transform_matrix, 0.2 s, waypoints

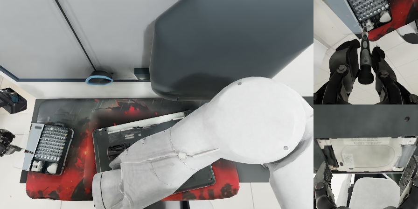R 163 87 33, -1 0 -100, 21 -98 0, 108. L 264 398 198, -7 -4 -100, -55 -83 8, 16. Camera 187 9 760, 33 1 -94, 0 -100 -1
right matrix: 0.977 0.211 -0.006 0.163 0.211 -0.977 -0.004 0.087 -0.006 0.003 -1.000 0.033; gripper: 0.108
left matrix: 0.833 -0.548 -0.072 0.264 -0.551 -0.833 -0.044 0.398 -0.036 0.077 -0.996 0.198; gripper: 0.016

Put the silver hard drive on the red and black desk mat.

right matrix: 0.978 0.210 0.003 0.163 0.210 -0.978 0.008 0.088 0.005 -0.007 -1.000 0.029; gripper: 0.109
left matrix: 0.826 -0.559 -0.073 0.264 -0.562 -0.826 -0.043 0.398 -0.036 0.076 -0.996 0.198; gripper: 0.000
